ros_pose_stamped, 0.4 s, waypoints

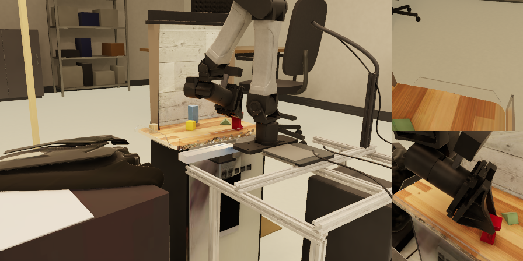R 230 -88 46, 23 -90 -36, -97 -25 0, 26. Camera -720 754 324, 79 -56 -25, -58 -82 1
pose: {position: {x: 0.2304, y: -0.0884, z: 0.0464}, orientation: {x: 0.653, y: -0.505, z: 0.445, w: 0.348}}
gripper: {position: 0.0261}

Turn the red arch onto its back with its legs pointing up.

pose: {position: {x: 0.2313, y: -0.0877, z: 0.0472}, orientation: {x: 0.652, y: -0.499, z: 0.450, w: 0.351}}
gripper: {position: 0.0000}
